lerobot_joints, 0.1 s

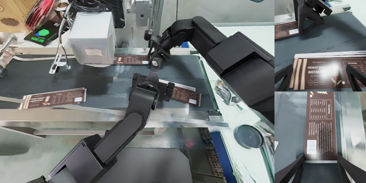R joints -56 12 44 -44 -36 71 49, 650 -36 17, -1 57 -82, 100 1 0, 60. L joints 8 -1 -46 109 -2 27 -61, 496 -43 42, 75 -31 -58, -35 -93 5, 99. Torso joints 142. Base. Camera 219 26 445, 50 0 -86, 1 -100 0
{"right_j1.pos": -56.1, "right_j2.pos": 11.9, "right_j3.pos": 44.4, "right_j4.pos": -44.0, "right_j5.pos": -35.7, "right_j6.pos": 71.3, "right_j7.pos": 48.9, "right_grip.pos": 60, "left_j1.pos": 8.4, "left_j2.pos": -1.1, "left_j3.pos": -46.4, "left_j4.pos": 109.2, "left_j5.pos": -2.2, "left_j6.pos": 27.0, "left_j7.pos": -61.4, "left_grip.pos": 99, "t1.pos": 142.0, "forward.pos": 0.0, "left.pos": 0.0, "turn_left.pos": 0.0}

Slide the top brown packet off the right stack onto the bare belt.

{"right_j1.pos": -56.4, "right_j2.pos": 11.9, "right_j3.pos": 44.5, "right_j4.pos": -44.0, "right_j5.pos": -35.7, "right_j6.pos": 71.3, "right_j7.pos": 48.8, "right_grip.pos": 55, "left_j1.pos": 8.4, "left_j2.pos": -1.1, "left_j3.pos": -46.4, "left_j4.pos": 109.2, "left_j5.pos": -2.2, "left_j6.pos": 27.0, "left_j7.pos": -61.4, "left_grip.pos": 100, "t1.pos": 142.0, "forward.pos": 0.0, "left.pos": 0.0, "turn_left.pos": 0.0}
